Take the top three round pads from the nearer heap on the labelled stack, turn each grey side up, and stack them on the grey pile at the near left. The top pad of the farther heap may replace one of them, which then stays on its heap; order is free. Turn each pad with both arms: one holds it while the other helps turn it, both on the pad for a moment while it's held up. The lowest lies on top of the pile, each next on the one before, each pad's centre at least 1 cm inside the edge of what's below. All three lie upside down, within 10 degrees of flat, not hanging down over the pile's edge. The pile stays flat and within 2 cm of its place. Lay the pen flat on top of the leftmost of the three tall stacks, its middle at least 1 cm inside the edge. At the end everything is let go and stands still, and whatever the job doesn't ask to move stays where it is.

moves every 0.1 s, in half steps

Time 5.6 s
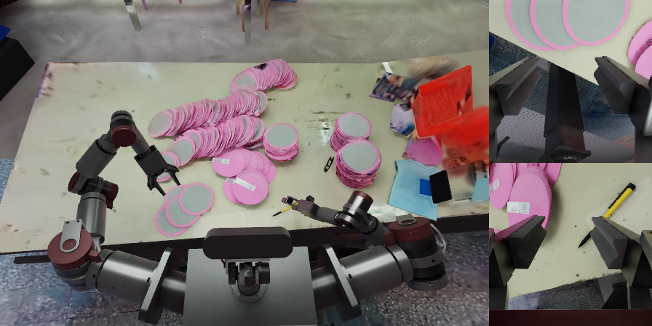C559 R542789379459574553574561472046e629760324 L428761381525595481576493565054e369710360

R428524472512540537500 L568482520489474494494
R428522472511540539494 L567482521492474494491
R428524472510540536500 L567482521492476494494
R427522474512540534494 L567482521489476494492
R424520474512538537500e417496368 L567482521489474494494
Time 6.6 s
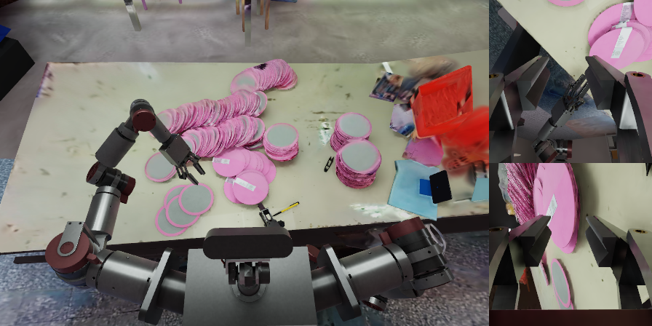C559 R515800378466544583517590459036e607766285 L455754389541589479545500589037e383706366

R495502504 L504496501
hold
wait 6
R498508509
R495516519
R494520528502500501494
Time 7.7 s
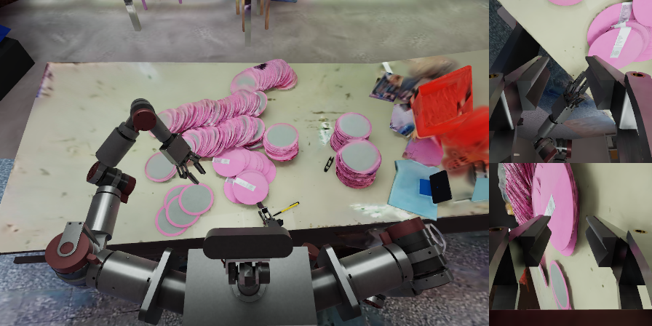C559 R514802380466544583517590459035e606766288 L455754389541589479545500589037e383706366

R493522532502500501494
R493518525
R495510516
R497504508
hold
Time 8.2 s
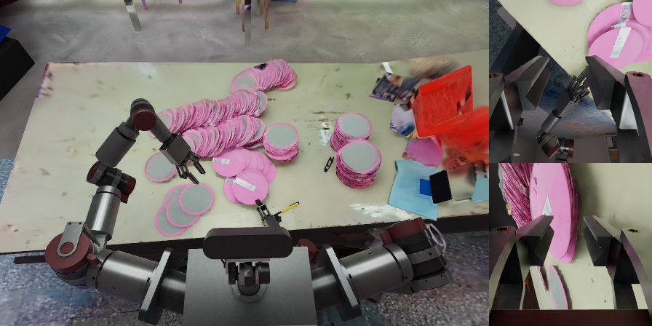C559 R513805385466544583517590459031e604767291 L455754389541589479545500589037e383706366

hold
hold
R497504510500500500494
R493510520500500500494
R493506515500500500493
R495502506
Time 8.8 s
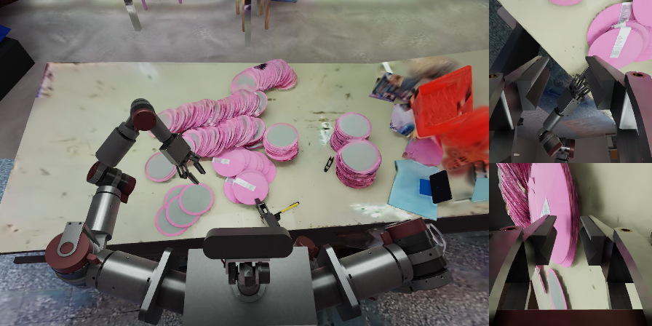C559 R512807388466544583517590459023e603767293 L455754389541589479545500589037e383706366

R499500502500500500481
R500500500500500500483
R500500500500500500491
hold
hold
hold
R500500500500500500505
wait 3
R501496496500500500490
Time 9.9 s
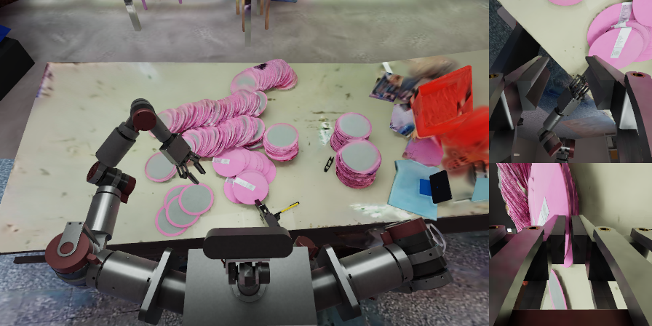C559 R512807388466544583517590459005e603767293 L455754389541589479545500589037e383706366

R504492491
R509494479
R513498467
R514504468
R512506471
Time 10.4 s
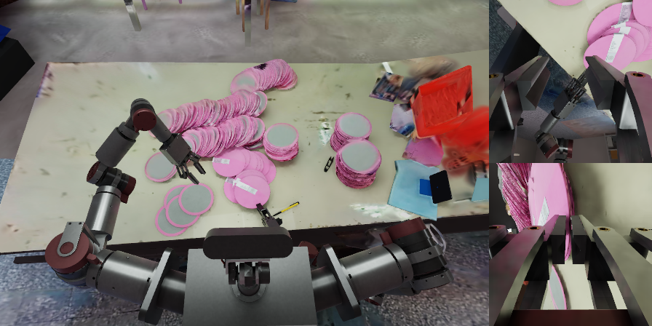C559 R514806382466544583516590459005e605767289 L455754389541589479545500589037e383706366

R507508485501500498518
R502510494500500500518
R498508506500500500515
R496506512
R494504518
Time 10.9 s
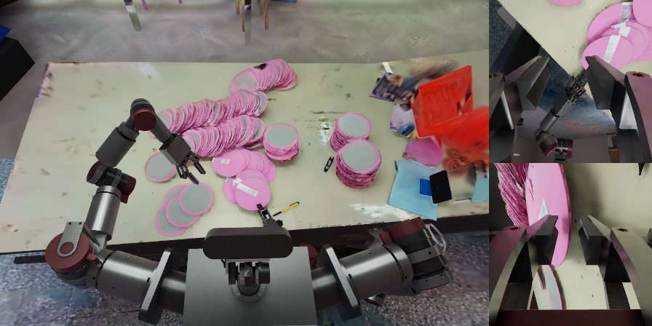C559 R514808382466544583517590459022e606767289 L455754389541589479545500589037e383706366

R491506521e485500506
R493494515502500501492e488498499
R495484506504500501492
R499472502506500502488
R500462500508500503493
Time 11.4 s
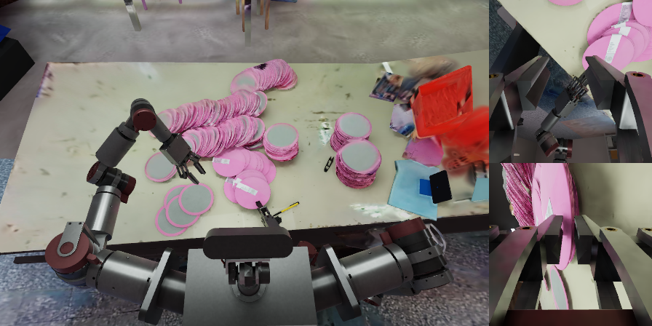C559 R513804385465541584515591462011e605766289 L455754389541589479545500589037e383706366

R500454500510500503489
R500448500512500504491
R498454496512492494493
R495462494511484483495
R488456493515474471500
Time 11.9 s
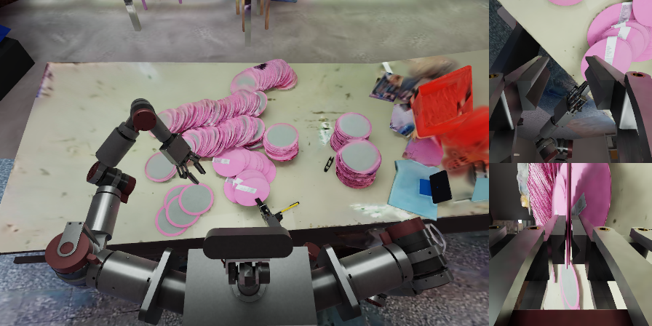C559 R512792384460534585526593474005e608767290 L455754389541589479545500589037e383706366

R483444492521466463500
R475454493527464465500
R468468496530464468496
R464476495531462466496
R462476496531462466496
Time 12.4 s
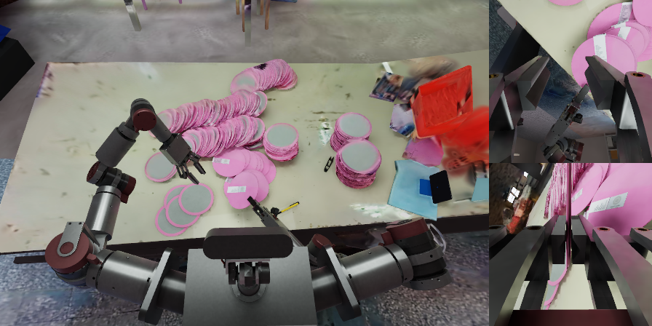C559 R504783381444530577558580512005e616767305 L455754389541589479545500589037e383706366

R462478496533462467496
R462478496533462467496
R462478496533462467496
R463476499533462467496
R463476499533462467496
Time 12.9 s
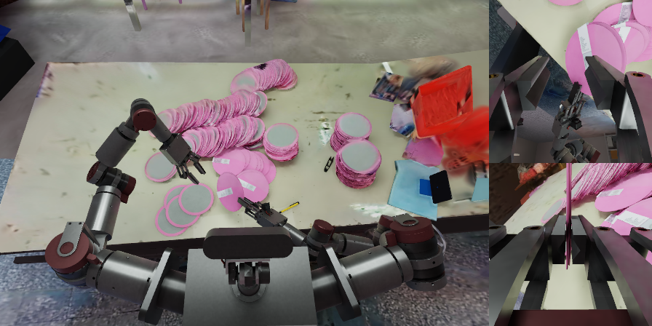C559 R493778379427529562567550555005e621761329 L455754389541589479545500589037e383706366

R463476499533462467496e497462589
R461476498533462467496e491458581
R461478495530462468496
R466476499529466469496
R469476501526470472496e475454562
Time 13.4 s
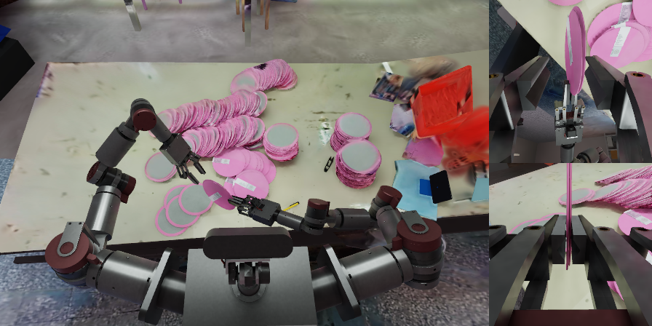C559 R484773377419538545552510585005e618749351 L455754389541589479545500589037e383706366

R476482502519478482496e483480525
R486490499509488492496
R493496500504494495496
hold
Re500506493
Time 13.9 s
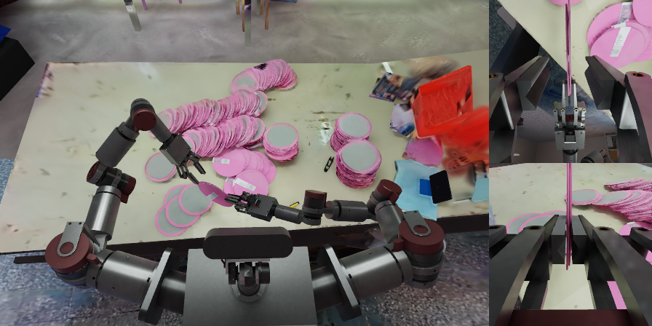C559 R481771377418541541545500589005e616746355 L455754389541589479545500589037e383706366

Re500508490
hold
hold
hold
L507512498500500500492
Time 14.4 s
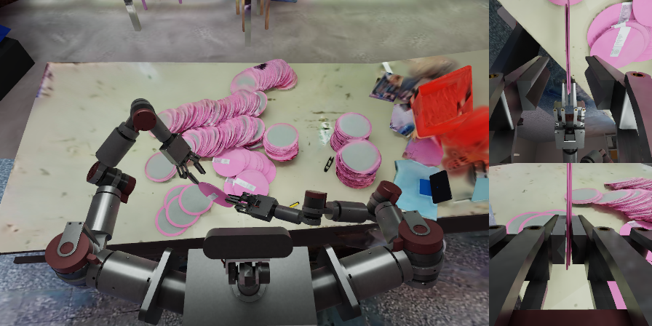C559 R481772377418541541545501589005e616747354 L455754389541589479545500589037e383706366

L513524493500500500492
L521534489500500500486
L524542485499500502490
L519534489499500502490
L512524491500500500495
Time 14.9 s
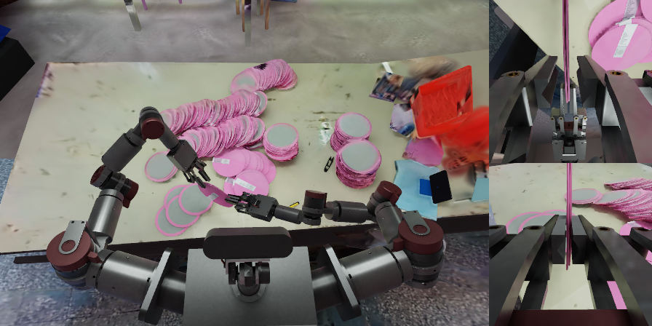C559 R481772377418541541545500589005e616747354 L460761387541589480545500589019e385710365

L505512496500500500481
L501506498500500500483
L500502500500500500493
hold
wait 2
R501498498500500500514
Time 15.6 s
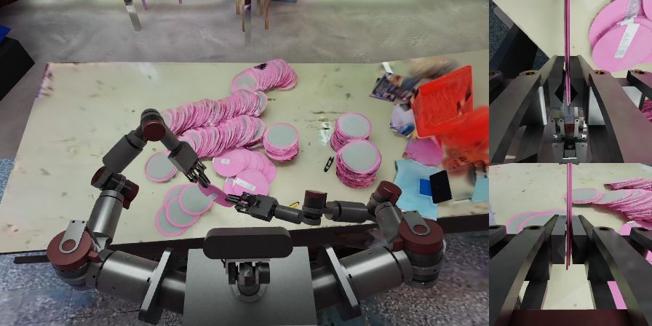C559 R481772377418541541545500589005e616748353 L460763387541589480545500589005e385712365

R501500498500500500512
R519492492494508508512e514536453
R538482484486516515500e525554428
R551498479475528523505 L493508500508502496497
R557506485470536530500 L484514501516504492497
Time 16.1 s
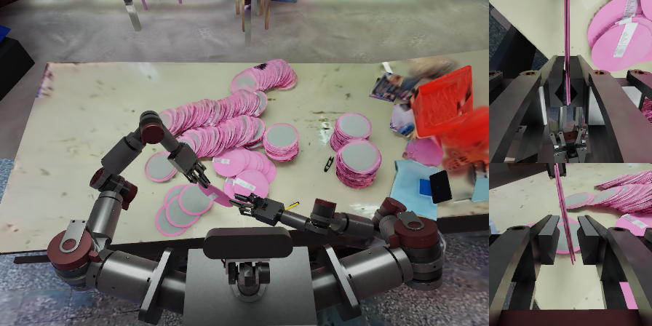C559 R489769374420535548556518581019e620756339 L460764387542589483546495589005e381714363

R550528491468538531500 L468526503524506488497
R538542499468538531500 L459534501531508483497
R533548503467538530500 L453540502535508481497
R534548501466538532500 L452542501533508483497
R533548503467538533500 L452542501533506483497
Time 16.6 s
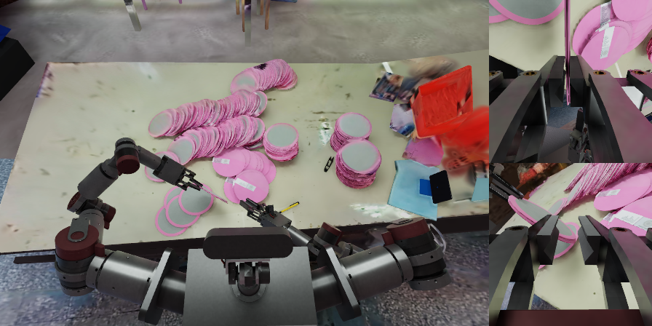C559 R498778376430529565567557547020e622766306 L451771388556583505550461578005e360728347

R532548502468538531500 L453542499533506483497
R532546502468538531506 L452544496533506483497
R532544502467538533506 L452544496531506483497
R532544502466538532505 L451546495531506483497
R530544503467538530500 L454544495531506483497
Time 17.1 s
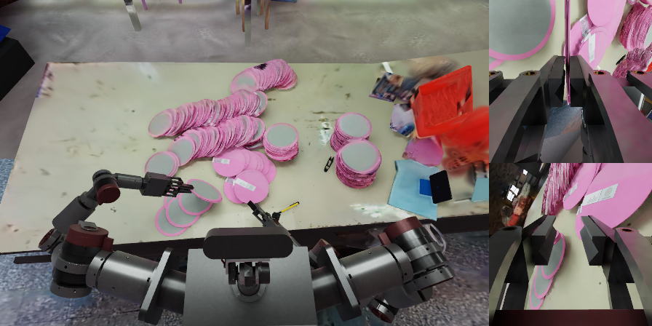C559 R507789378447532578554584503026e610763276 L441779389570567525547430554005e343737318

R530544503468538531500 L453546492529506482497
R530544503467538533500 L456546492529506482497
R529544505467538533500 L458550493527504481497
R527542508468536531500 L459552494529506479497
R513542520477526520500e465498513 L465554496523504480497
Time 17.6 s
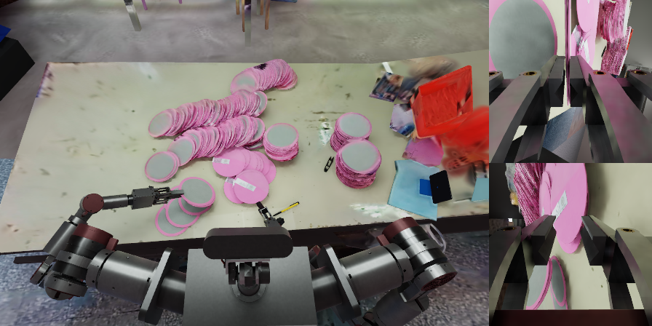C559 R514801380463542583522591464026e593754262 L429791389581545537539411524005e343744295

R500540536486516515500e483520545 L472552497520504480497
R494524541496506505500 L484538498514502485497
R493516532 L492522501506500489497
R495506519e505516529 L496508502504502495497
R500500507e508512519
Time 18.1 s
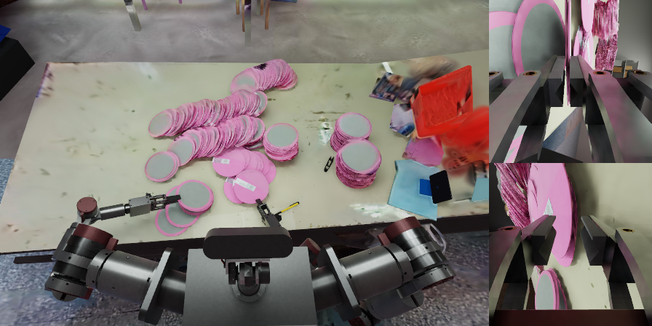C559 R513807387466544583516590458026e590758270 L425799388585535538532406515005e350751293

hold
hold
hold
R496506509 L500510500500500500514
R492512517 L500522500502500501511
R493508515500502500496 L497528498496500509510
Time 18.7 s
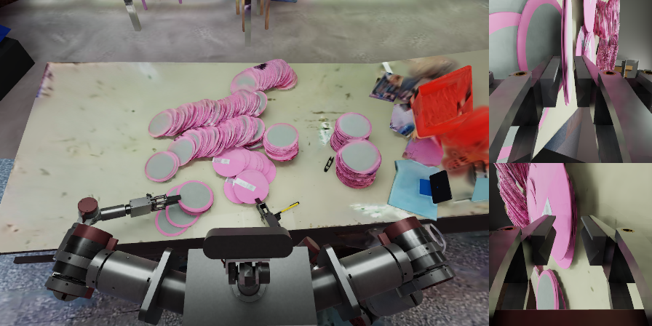C559 R512808388466544583516590459026e591759272 L425801388585536538533407515014e350751293

R497502508e517518531 L492528497491498518500
R499498502500500500491e527522533 L488528496492500524500
R502498504502498497493 L486530492491502526500
R502500504501500498485 L480522490492502524500
R500500500500500500488 L473512489494502521500
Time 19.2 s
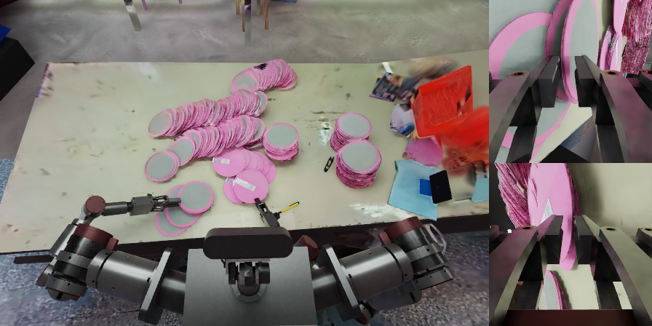C559 R512808389466544583516590459008e593761277 L422807387577554535549416523015e344745295

R500500500500500500494e523514525 L467500487493502520505
Re526518532 L464490485493500520505
R502498504 L471468488494500521514
L479450491493502522512
L487454497495504519512
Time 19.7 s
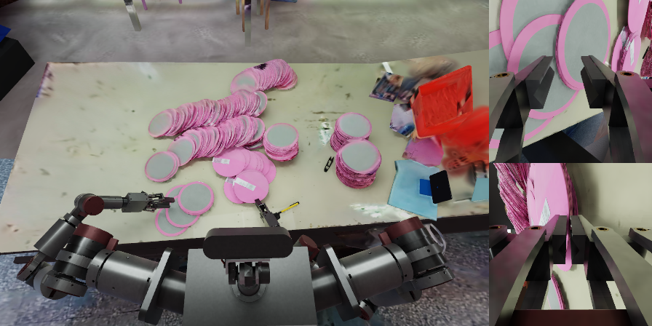C559 R512808389466544583517590459004e595763280 L416800384566569530562428530029e336736297

Re519512527 L495462504499504514506
Re519512525 L499480502500502507500
R502498504 L498494503
L499500502
hold
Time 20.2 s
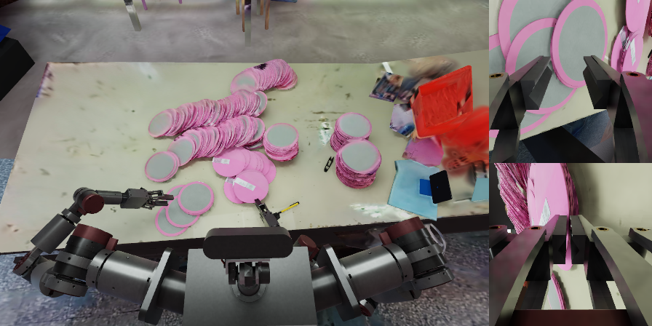C559 R512808389466544583517590459004e597764282 L416797384563572529566431530033e334733300

hold
hold
hold
hold
R502496494500500500496 L509490502494496501500
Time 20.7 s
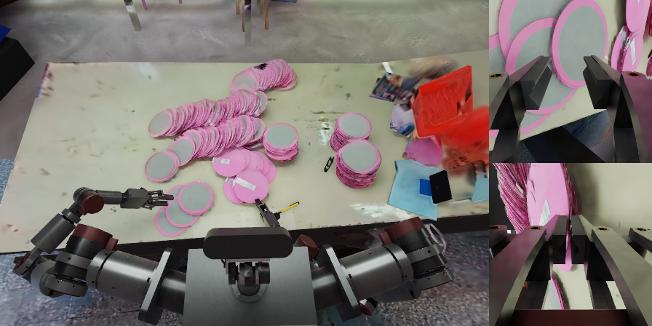C559 R512808389466544583516590459004e597764282 L416796384563572528565431531033e335733302

R503494490 L516482502490494503500
R509496479 L528468506486492505500
R514498468e527502491 L537458508480490507500
R514504468e529504495 L540452513480490507500
R512504474 L541450516481490508500
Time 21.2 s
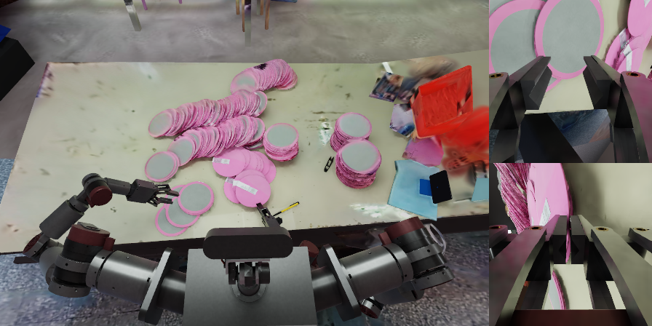C559 R514807383466544583516590459003e601764281 L423789385557580520564442550033e338732316

R508508486501500498520 L543450513481490508500
R502512494500500500520 L545448514481490505500
R499508504500500500516 L543448513481490505500
R496504512e503508522 L544448511480490507500
R494504518e501508531 L547448511478490506500
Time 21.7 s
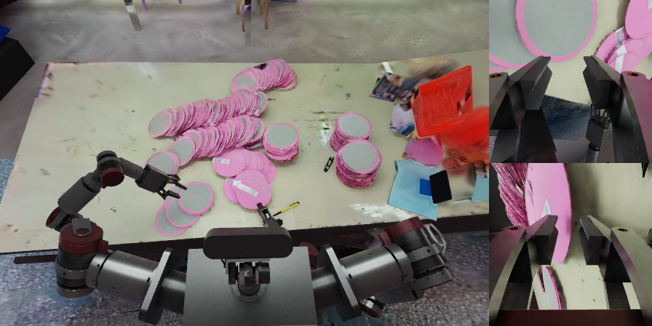C559 R514809383466544583516590459022e602764281 L434778386550587508560459569033e350728338

R492506524 L547448511479490504500
R493494515503500500492 L546448510481490505500
R497484508504500501492 L546450510480490507500
R499472502506500502488 L546450510478490506500
R500462500508500503492 L547448508478490506500
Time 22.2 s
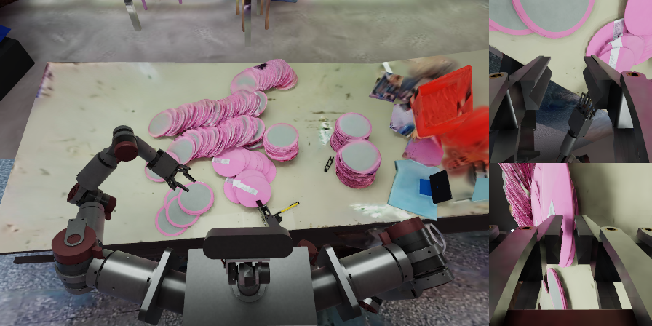C559 R513805386466541585515591462009e602765284 L444766388544589494553479582033e366719355

R501454498512500504489 L545450507478490506500
R501450498514500505493e516502499 L545450507478490506500
R497454498512490494500e521504511 L542454504479490504500
R494462495510482480500 L538460504482492504500
R489456494515474471500 L526472502488494503500
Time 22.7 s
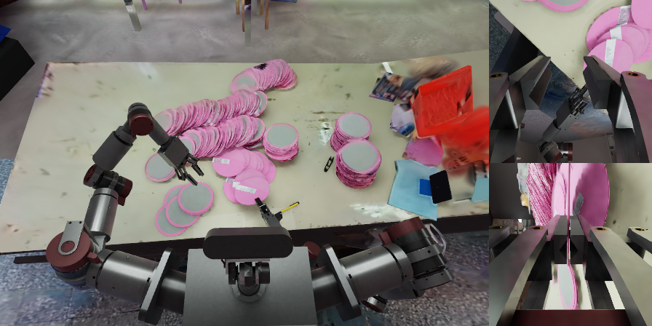C559 R512793385460534585526593475002e607766286 L454756389542589481546498589033e380708365

R483444492520468465500 L519480502493496502500
R475454493525464464500 L509490502
R466468492528462466499 L504496501
R465476493531462466499
R464476495533462467499
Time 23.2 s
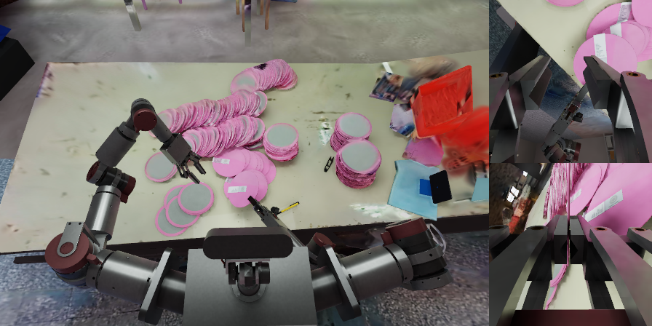C559 R505784382445531578556583507002e615767299 L455754390541589480544500590033e383705366

R462478496533462467499
R462476496533462467499
R462476496533462467499
R462476496534462466499
R462476496533462467499
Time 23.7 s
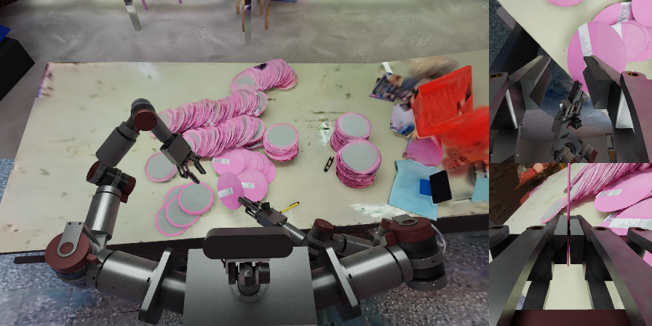C559 R493778379427529562567550555002e621762326 L455754390541589480544500590033e383705366

R462474496533462467499
R462474496533462467499
R461474498533462467499e481450587
R466474499529466469499e477456566
R470478497522472474499
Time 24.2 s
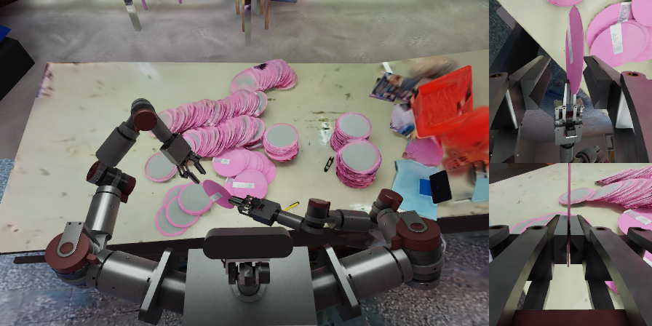C559 R484773377419538545552511585002e618751349 L455754390541589480544500590033e383705366

R477484497519480482499
R484488501513486487499
R493496500505492494499e495504496
R496496502e501516483
R501504498
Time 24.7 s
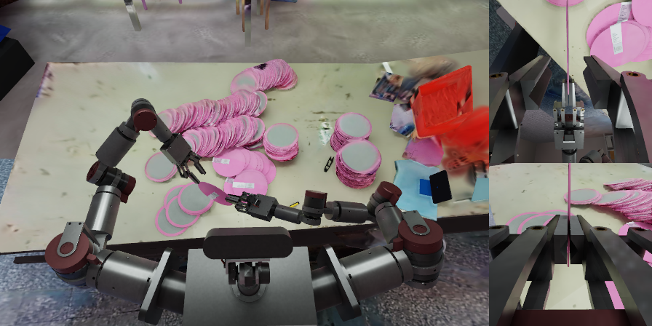C559 R481772377418541541545500589002e616747354 L455754390541589480544500590033e383705366

hold
hold
hold
L506512495500500500495
L513524493500500500495
L520536487500500500487
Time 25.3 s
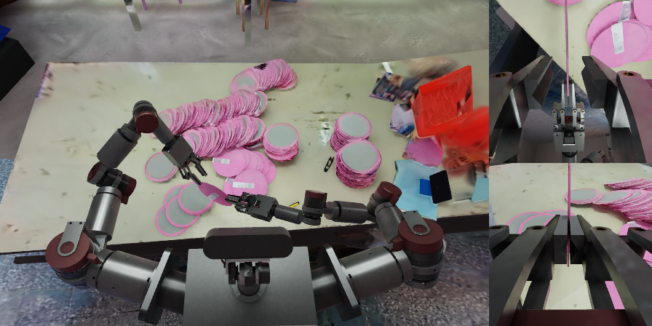C559 R481772377418541541545500589002e616747354 L457757389541589480544500590028e384707366

L524544485500500500490
L520536487500500500491
L512526491
L505512496498500499481
L501506498498500499482
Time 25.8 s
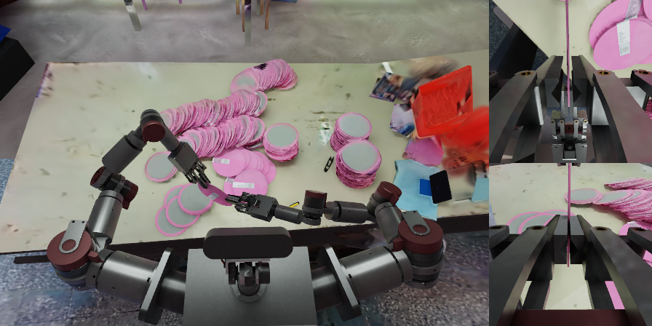C559 R481772377418541541545500589002e616747354 L460763387541589480544500590005e384712364

L501502498500500500492
hold
hold
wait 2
R501500498500500500515
R501500498500500500515
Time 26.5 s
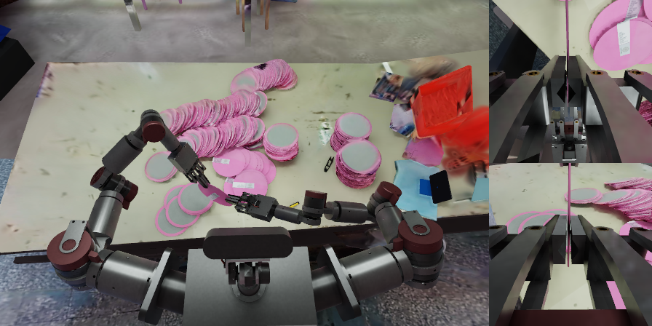C559 R481772377418541541545500589009e616748352 L460763387541589480544500590002e384712364

R519492492494508508514e512536454
R536482482486516515500e526552429
R553498480475528523505 L492506501508502496499
R557508485470536530500 L483514502516504492499
R550532493468538531500 L468526503524506488499
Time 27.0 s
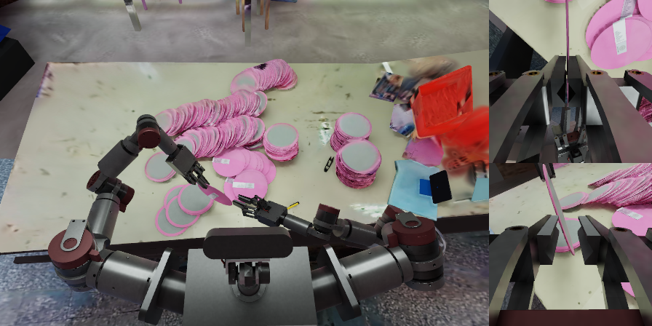C559 R491770374421533552560526575020e622759332 L459765387544589486547490588002e378716361

R540544500467538533500 L459534504532508484499
R536550505467538530500 L452538504533508483499
R535550504467538530500 L452540501533508483499
R533548503467538533500 L452540501533506483499
R532550502467538533500 L452542501533506483499
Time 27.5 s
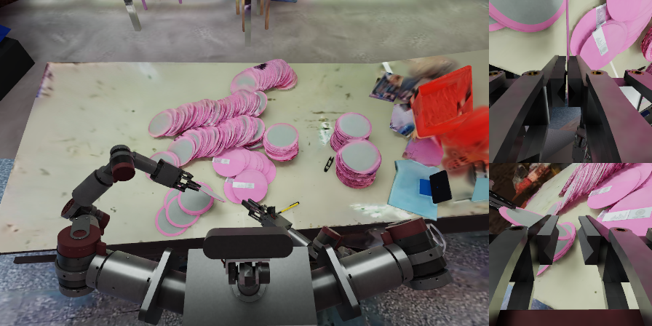C559 R500780377433528569566564538020e620766299 L449772388559580510550454574002e356730342

R532550502467538530506 L451542498533506483499
R533548503467538530506 L451542498531506483499
R532546504467538533505 L451544495531506483499
R532546504467538533500 L452544496531506483499
R530546503467538530500 L452544494529506482499
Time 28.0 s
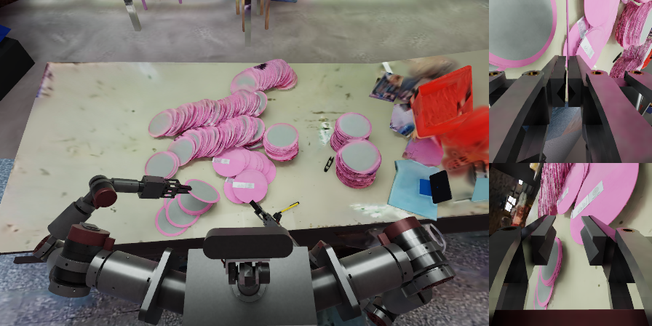C559 R509792380450533580549587494026e606761272 L438781389572563528546425548002e341738312

R530544503467538530500 L455544493529506482499
R530544508467538533500 L458548493529506479499
R528544509468536531500 L461552495529506479499
R514544521479526521500e461494508 L467552497523502480499
R499542534486516515500e478516539 L471552498519502482499
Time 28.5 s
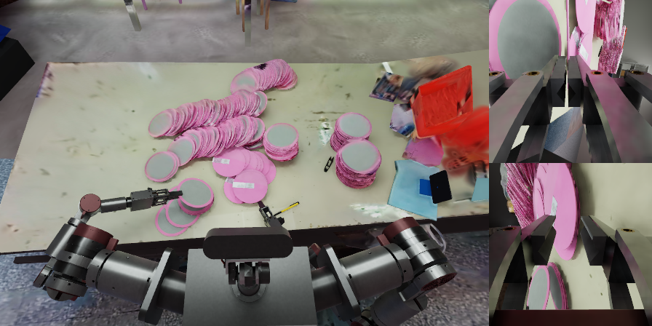C559 R515804383465543583518590461026e591754263 L427793389583541538536409520002e344745294

R492526540496506505500 L481538498513502487499
R491516531 L490522500509502489499
R495508516e505516526 L496508502506502495499
R500502507e509512517
hold
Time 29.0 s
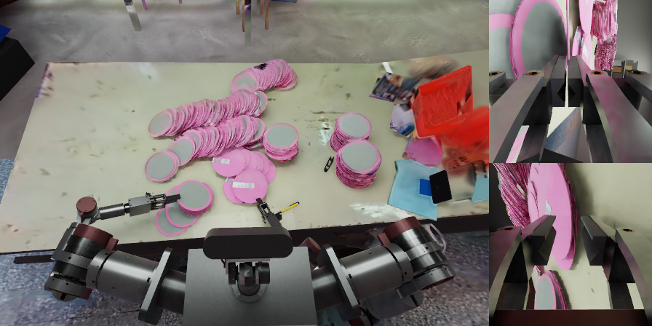C559 R514808388466544583515590459026e590758270 L425798389585535539532406514002e349750293

hold
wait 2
R502476491 L492492497
R502452481 L485486496
R463456482497490500493e522520527 L469480494
R427468484494480498493e519532565 L456474494
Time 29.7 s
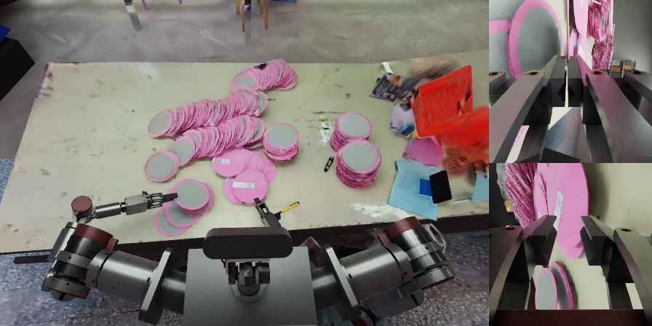C559 R509801385462546581519589459022e592759273 L421794389586534539531406513002e347749292

R392482500496470495494 L448478495
R370496506497468498500 L444484495
R360502509496466499500 L442488493
R359500510496466499500e463504638 L441490495
R359498513496466499500e458490644 L447490497
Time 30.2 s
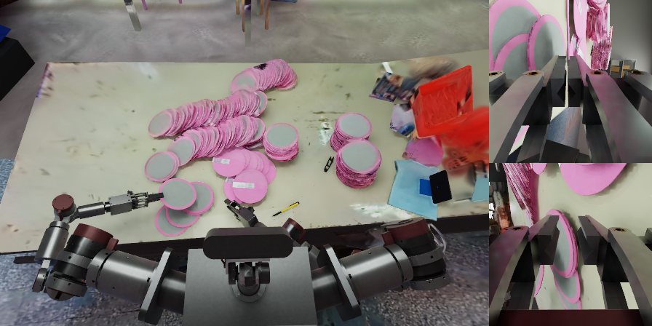C559 R475802384442551563534586462019e585763300 L407790387586534539531406514002e343744292

R362496515498466496500 L451490498
R381502524497472498500 L466492499
R394508527496474499500 L478496499
R430508529498482499500e461454586 L490498500
R455502529500490500500
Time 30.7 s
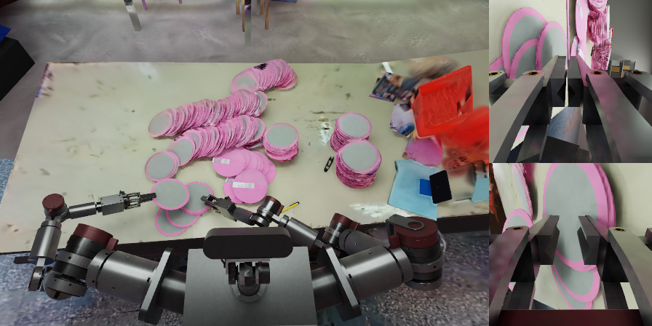C559 R451806390431555548545584468019e574754325 L401789386586534539531406514002e341743292

R478498516
R492496504
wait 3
R500502500
R500508500
R500510500
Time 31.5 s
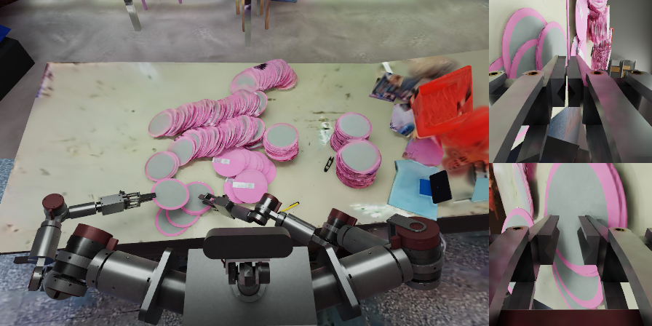C559 R449806392431554547545584469019e572752328 L401789386586534539531406514002e341743292

R500508500
R498506499
R500504500
R500502500
hold
